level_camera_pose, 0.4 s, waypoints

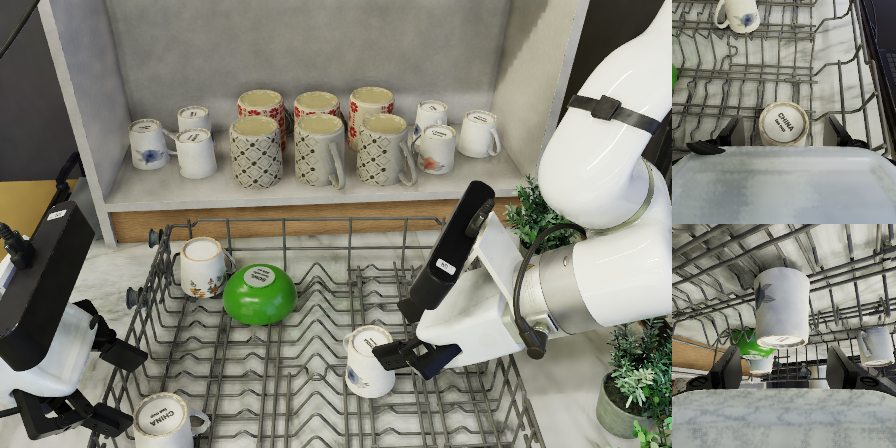R 74 493 457, -70 64 32, -42 0 -91, 70. L -204 488 370, 71 70 6, 8 0 -100, 71. Camera 601, 1 59 80, 100 -1 0
R519623364430564532458500409070 L449622343571570506508500400071

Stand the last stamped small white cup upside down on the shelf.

R512632367430564531458499409071 L456631343570571506509500400071
